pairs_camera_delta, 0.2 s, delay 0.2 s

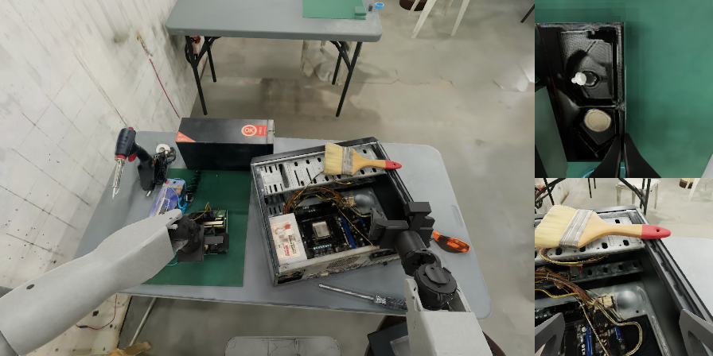R 316 88 671, 3 -57 82, 100 0 -3, 89. L -212 227 810, 0 52 86, 6 85 -52, 3. Base. Head 0 58. Camera 840, -1 -53 -85

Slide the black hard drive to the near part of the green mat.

R: rotation rx=-0.1 ry=+0.0 rz=+0.0 grip=-1 | L: position x=-15 y=+27 z=-20 rotation rx=-0.2 ry=+0.1 rz=-0.4 grip=-3 | base forward=+0 left=+0 turn_left=+0.0
